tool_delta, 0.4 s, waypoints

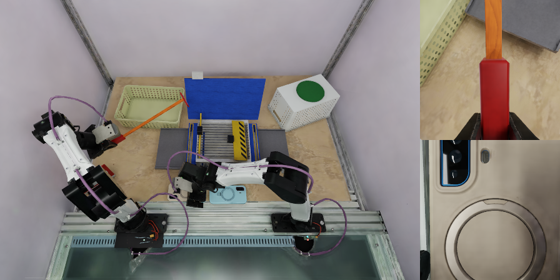R -90 931 279, -40 92 0, 2 1 100, 86. L -366 736 410, 41 82 39, 47 18 -86, 16. Camera 949, -1 87 50, 100 1 0

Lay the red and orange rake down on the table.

R527491430500498502501 L568517507498525489484
